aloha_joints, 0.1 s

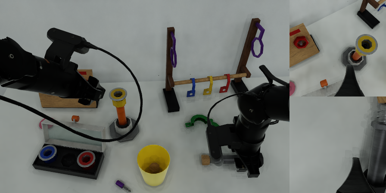R joints 24 112 -64 -7 46 -62, 322 -183 29, 8 -7 -99, 100 -2 9, 46. L joints -11 89 -68 -25 38 35, 396 162 218, 56 -35 -76, -53 -85 0, 50. Camera 10 33 579, 70 2 -71, -1 -100 -4
[-0.195, 1.549, -1.193, -0.444, 0.655, 0.606, 0.50, 0.421, 1.952, -1.114, -0.118, 0.804, -1.088, 0.46]

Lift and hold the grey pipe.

[-0.195, 1.549, -1.193, -0.444, 0.655, 0.606, 0.50, 0.415, 1.968, -1.092, -0.144, 0.755, -1.063, 0.38]
